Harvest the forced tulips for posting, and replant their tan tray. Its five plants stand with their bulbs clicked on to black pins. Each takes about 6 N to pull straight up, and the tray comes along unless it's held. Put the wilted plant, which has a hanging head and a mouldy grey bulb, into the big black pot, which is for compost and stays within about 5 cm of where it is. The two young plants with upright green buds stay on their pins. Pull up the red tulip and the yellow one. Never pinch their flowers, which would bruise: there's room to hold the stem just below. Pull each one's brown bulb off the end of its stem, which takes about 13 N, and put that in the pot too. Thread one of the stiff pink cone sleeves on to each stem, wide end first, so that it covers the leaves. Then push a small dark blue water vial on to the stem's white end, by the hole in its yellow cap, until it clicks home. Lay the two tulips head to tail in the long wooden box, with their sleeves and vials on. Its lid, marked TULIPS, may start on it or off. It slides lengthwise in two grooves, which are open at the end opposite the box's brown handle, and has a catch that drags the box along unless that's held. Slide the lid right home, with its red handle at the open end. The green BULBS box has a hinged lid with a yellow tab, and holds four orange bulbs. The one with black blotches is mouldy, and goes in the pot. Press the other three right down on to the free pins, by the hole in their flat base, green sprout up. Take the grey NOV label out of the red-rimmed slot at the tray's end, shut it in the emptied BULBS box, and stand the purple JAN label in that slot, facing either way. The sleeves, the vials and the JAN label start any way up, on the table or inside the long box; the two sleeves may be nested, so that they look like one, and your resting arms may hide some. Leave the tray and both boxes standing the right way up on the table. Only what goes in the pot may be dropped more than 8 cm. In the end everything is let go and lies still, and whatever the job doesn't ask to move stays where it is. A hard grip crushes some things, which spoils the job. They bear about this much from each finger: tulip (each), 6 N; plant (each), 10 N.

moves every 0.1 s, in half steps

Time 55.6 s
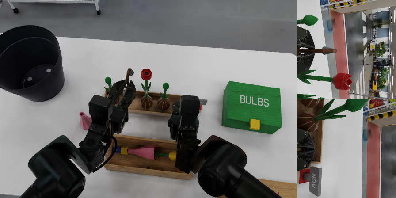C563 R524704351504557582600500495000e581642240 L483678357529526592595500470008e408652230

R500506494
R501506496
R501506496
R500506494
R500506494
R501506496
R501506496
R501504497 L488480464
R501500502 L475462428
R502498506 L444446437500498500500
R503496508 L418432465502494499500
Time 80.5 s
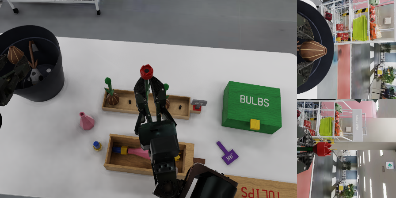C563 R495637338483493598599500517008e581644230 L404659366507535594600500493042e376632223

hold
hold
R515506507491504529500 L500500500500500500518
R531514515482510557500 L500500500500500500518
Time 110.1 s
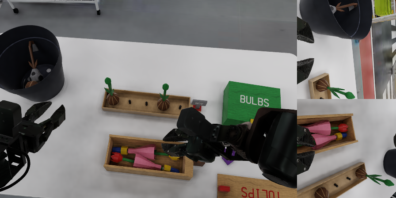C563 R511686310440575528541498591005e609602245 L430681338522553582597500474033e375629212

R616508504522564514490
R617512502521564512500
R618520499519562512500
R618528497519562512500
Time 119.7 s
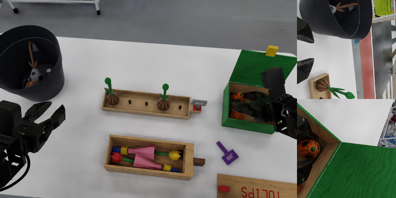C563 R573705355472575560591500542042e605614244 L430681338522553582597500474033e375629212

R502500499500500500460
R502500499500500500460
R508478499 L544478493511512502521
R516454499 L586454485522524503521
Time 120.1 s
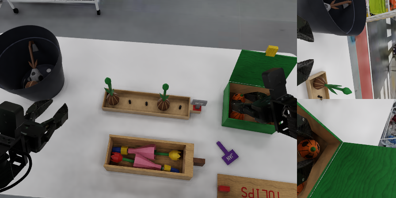C563 R574704354473576559591500542042e606613243 L435678338526548584595503469043e375629212

R522424503 L612450474523530500516
R523412505 L608452475524530502506
R494410500503498503490 L609450477526530502500
R464414493504498505490 L609448479526530502500e514518510
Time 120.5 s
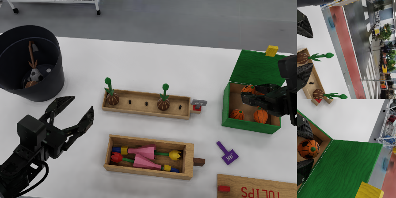C563 R575688354472575559591501542042e610606240 L456667334543532584586513451054e375630213

R421432485505496507490 L609448477526530502500e517522513
R395446484505494509490 L607444480525528500500
R378454479504492511490e494520496 L607446480525528500500
R380456478504492511490e489528499 L609444479525530500500
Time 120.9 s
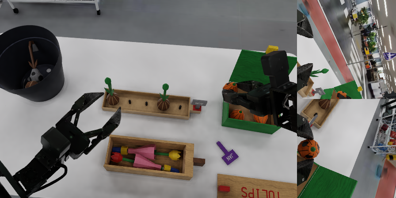C563 R555677350465572560589505545042e611606239 L478655330560517578574525438054e378634218

R376454477505492513490 L565470486515518499500
R378454477505492513490 L520492497
R378454477504492511490 L502504499
R380456478504494511490
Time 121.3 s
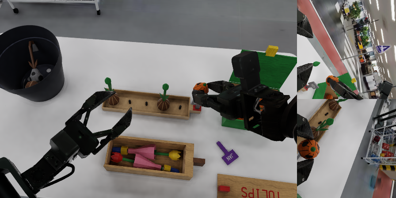C563 R531669345457567560586511549042e607611242 L483653329564514576571528435054e379635220

R378454479506494513490
R378452477506492513490e462546526
R377454475504492511490e455550528
R378452477505494513490
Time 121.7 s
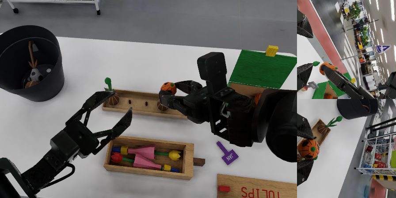C563 R507661341450562561584516553042e600619247 L483652329564513576571528435054e379635220

R378452477505492513490
R378454477504492511490
R427470485503494508490
R474488492e485512505
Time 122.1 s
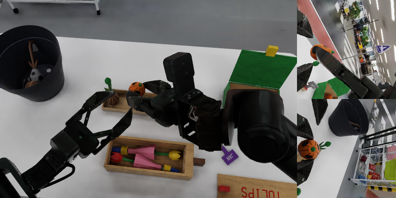C563 R489654337444557560580520556042e592624253 L483652329564513576571528435054e379635220

R501496502e495508498
R498496501
R498496501
R498496501
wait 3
L515504514
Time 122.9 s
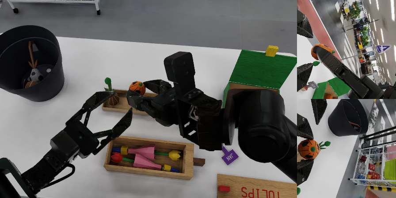C563 R489654337444557560580520556042e592625253 L484653329564514576571528435054e380636221

L527506524
L526502525501500497500
L518502521
L515502518
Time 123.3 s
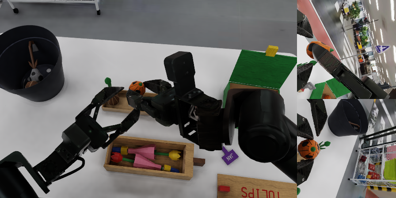C563 R488654337444557560580520556042e592625253 L489654333564513576571527435054e385640224

L514500516
L508500512
L506500511
L508502512
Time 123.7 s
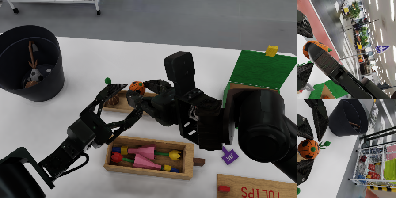C563 R488654337444557560580520557042e592625253 L491654336564512576571527435054e387642226

L509502514
L509502514
L505500509
L501498504
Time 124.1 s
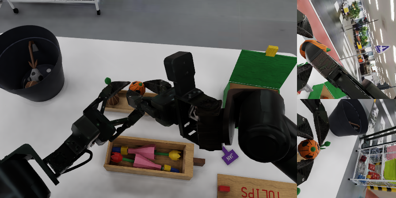C563 R488654337444557560580520557042e592625253 L492655337564512576571527435054e389643227

hold
L499498503500500500460
L499498503500500500460
L501498502500500500460
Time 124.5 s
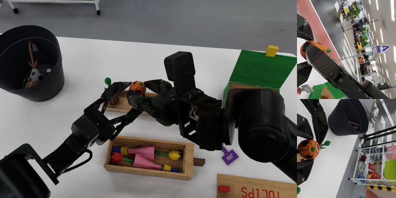C563 R489654338444557560580520556042e592625253 L492655338564513576571527435042e389643227

L503498501500500500460
L500498500500500500460
L500500500500500500460
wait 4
R497500499500500500516
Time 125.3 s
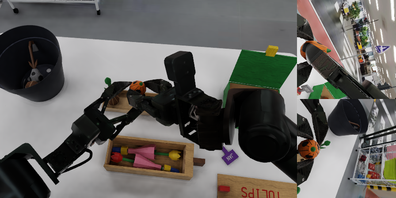C563 R489654338444557560580520556042e592625253 L492654338564513576571527435043e389643228

R497500499500500500516
R499500498500500500514
R503500501499502498507
R506502504
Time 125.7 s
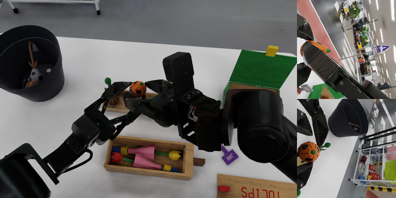C563 R488654337443557559580520557057e591625253 L492654338564513576571527435043e389643228

R506502504
R506502504
R505502502
R504502501
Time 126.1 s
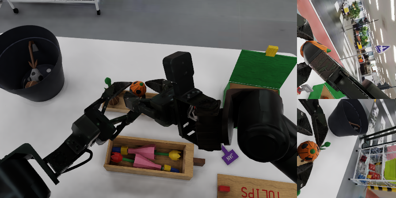C563 R488654337444557560580520556057e592625253 L492655338564513576571527435043e389643228

hold
R521482480
R537462460
R563462468502486489500
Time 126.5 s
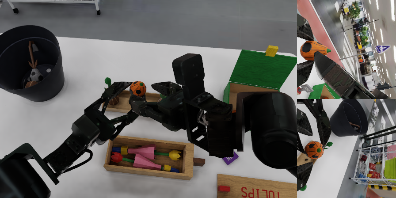C563 R493650332443559558579519558057e596621250 L492655338564513576571527435043e388643227

R579474477502472476500
R602480503504462463500 L451502517495488498490
R610490513505450454500 L399504533490478495490
R620492522506450451500 L374506539487472494490
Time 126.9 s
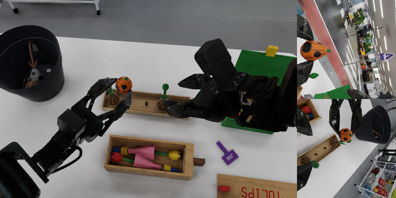C563 R513648330445573541559499580057e604605252 L479655342556515581578522442043e386641224

R620496516503448448500 L374506539487472494490
R621498513503446446493 L378506538488474496490
R585500508501462461493e515440499 L425504522493484498490e500498477
R596502507501460460495 L425502522493484498490e507504477
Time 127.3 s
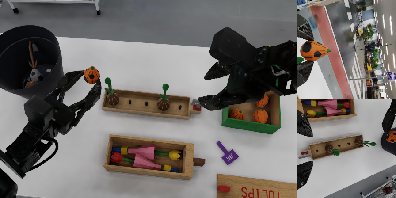C563 R532647332458587527528484595052e608591253 L459656349544519588587516453043e383639219

R602508507501450455500 L400506530489478493490
R615512513502448451500 L376504539489472493490
R601526511501448449500 L374508539487472494490
R591536513501448449500 L374506539487472494490
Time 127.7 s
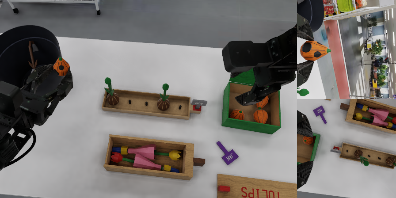C563 R553650335483597517483480597051e609584253 L435657356528526592595508469043e383638217

R576550512500446451500 L372504540487472494490
R568558514500446451500e489514517 L374502539489472493490
R560572513499446449500e484522522 L374500539490472495490e514512521
R551582512500446451500 L376502539488472496490e514514529
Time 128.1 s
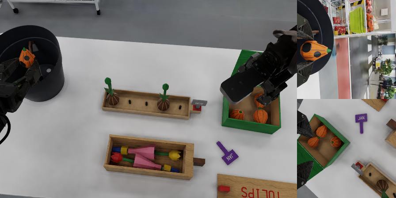C563 R567663339513598518441493580051e606586257 L410659364511534594599502488043e384639220

R548584511498446452500 L428496525494484496490
R549584513498446452500 L476494510
R547584513500446451500
R546586511500446451500
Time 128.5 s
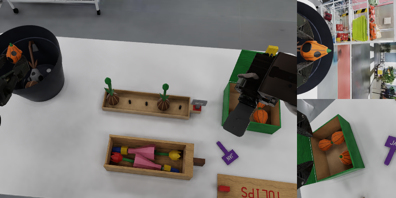C563 R578679343538588530416519551051e603590261 L403658366507535594600501492043e385640222

R544586512497446450500
R546586511497446450500 L504500501
R526552502498468471500e489530504
R507520491497492492500e501518496
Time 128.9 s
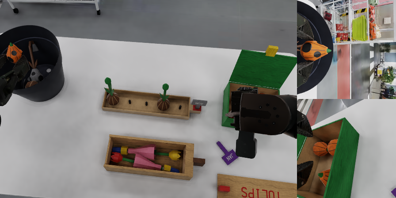C563 R585692344550576542413542526051e599594264 L404658366507534594600501492043e385640222

hold
hold
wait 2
R517522511 L500500500500500500518
R529540524 L500500500500500500518
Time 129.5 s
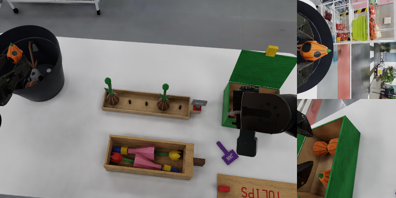C563 R587694346549576542413542526051e599596264 L404658366507535594600500492048e385640222

R531538521 L500500500500500500515
R520532516 L500500500500500500507
R516530516
R515526512
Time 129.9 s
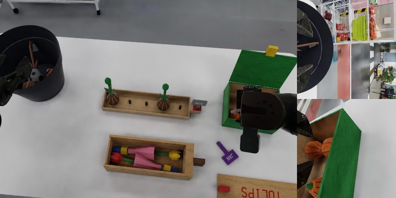C563 R592701350549576542413542526051e596598266 L404658366507535594600500492059e385640222

R512520511
R509514507
R505512507
R505512507
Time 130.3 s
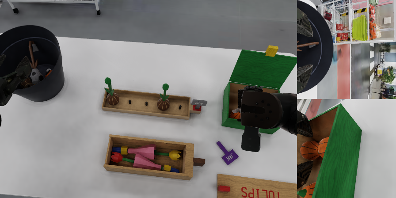C563 R594704352549576542413542526051e595600267 L404658366507535594600500492059e385640222

R505512507
R506510506
R504510505
R504510505
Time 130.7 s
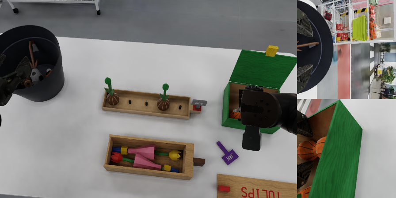C563 R595706353549576542413542526051e594601268 L404658366507535594600500492059e385640222

R501506502
hold
hold
hold
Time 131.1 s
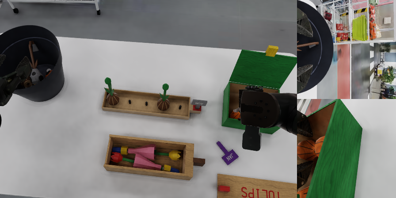C563 R595706353549576542413542526051e593601268 L404658366507535594600500492059e385640222

R498502501500500500460
R498502501500500500460
R498500501500500500460
R500500500500500500460
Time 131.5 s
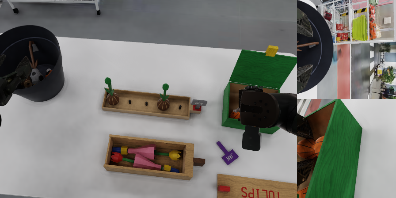C563 R595706353549576542413542526042e593601268 L404658366507535594600500492059e384640221

R500500500500500500460
R497476499 L506500456502512499500
R494452496 L512500411504522499500
R492424496 L504508391503524501500
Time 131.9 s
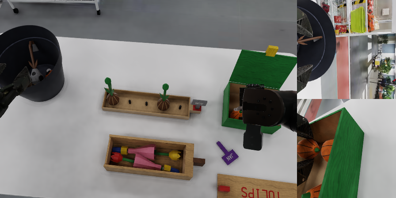C563 R594700352550576541413543526042e595598267 L407658355518532593598499481059e383636211

R490412497 L504506391503524501500
R462422488503514514490 L506522394504526499500
R436436475503526527490 L510536399504530499500
R405462465504536541490 L510568418503530501500
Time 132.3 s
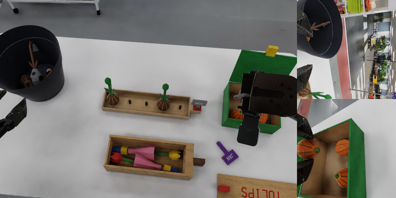C563 R584687347544582535413530538042e600593264 L410662335539527588591499460059e383630194

R391478460506546549490 L513586434504532501500e517506481
R384490453505548551490e509538478 L520604447501532497500e520524508
R384490451503548552490e509542476 L517604458503530497500
R386490453503548552490 L510562480502516499500
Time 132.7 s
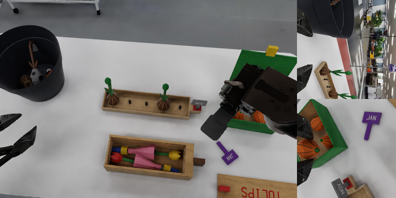C563 R564684339526593527425502566042e602598260 L415678325558524578580500440059e386632194

R385490455503548552490 L498526494
R388494463503548552490
R390498470503548552490
R389504479503546552490
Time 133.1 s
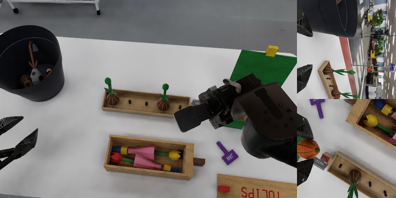C563 R538683331495597526463474589042e600608257 L415681324559524577580500440059e386633195

R392508487503546552490e471578483
R395512496503548552490e461590478
R396516500503548552490
R399516503503548552490
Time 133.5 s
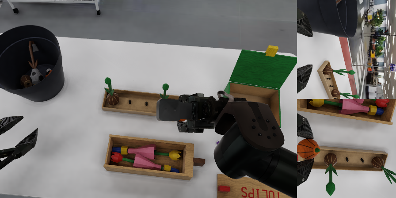C563 R519686331474590534502465594042e594623253 L414681324558524577580500440059e386633195

R399516503501548552490
R402516504501550552490
R403516506502550554490
R419520516500550555490
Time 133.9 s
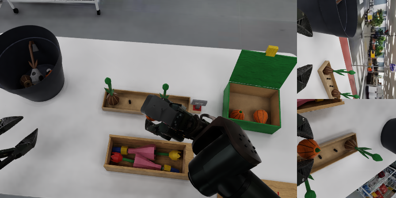C563 R496689334455573552552474581042e573646238 L414681324558524577580500440059e386633195

R438524530499550553490
R459526546501552552490
R468528554501550552490
R489522529498530530490
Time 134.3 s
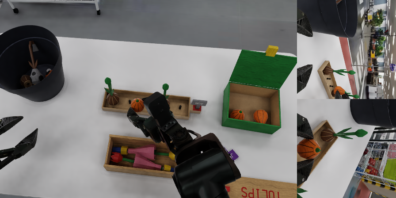C563 R487692343452555568580495560042e551655223 L414681324558524577580500440059e386633195

R502512506497510510490
R506498504e508498504
Re510498505
R503500503
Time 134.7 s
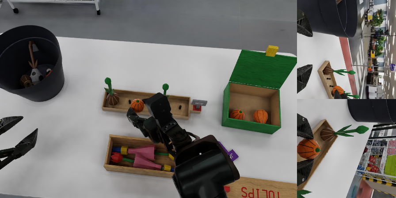C563 R487694344453554569583500556042e550656222 L414681324558524577580500440059e386633195

hold
hold
hold
hold
